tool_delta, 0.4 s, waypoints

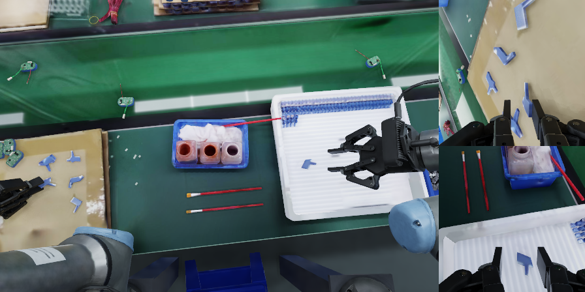R 273 603 140, -64 76 7, 11 0 99, 38. L -471 702 96, 51 64 58, -42 77 -48, 24. Camera 756, 1 96 28, 100 -1 0

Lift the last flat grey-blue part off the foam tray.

R500500500500500500501 L506463471498503502501
